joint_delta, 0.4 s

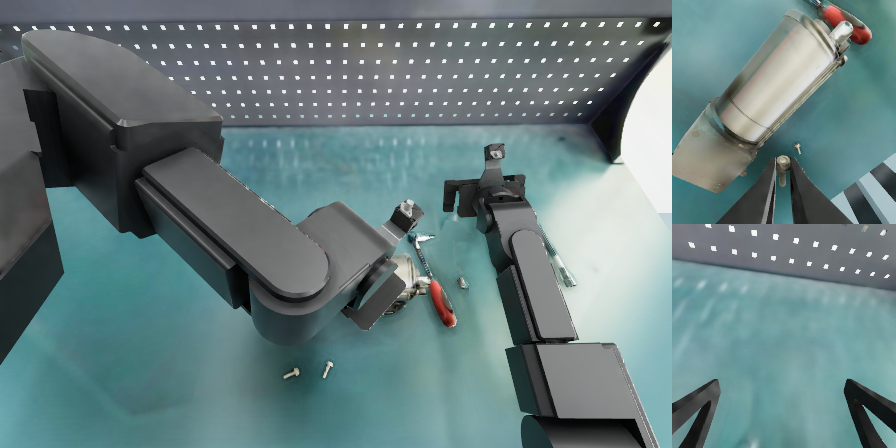R joints -6 8 1 -87 0 -1 35, 610 -265 75, 85 -9 -52, -2 -99 14, 99. L joints 71 -9 -112 135 73 84 -67, 343 2 190, 13 -10 -99, -72 -70 -2, 11. Torso joints 12. Base. Camera 217 26 578, 51 0 -86, -1 -100 0

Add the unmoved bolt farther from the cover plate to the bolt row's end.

R500500500500500500500501 L444576340475399347568489 B500500500
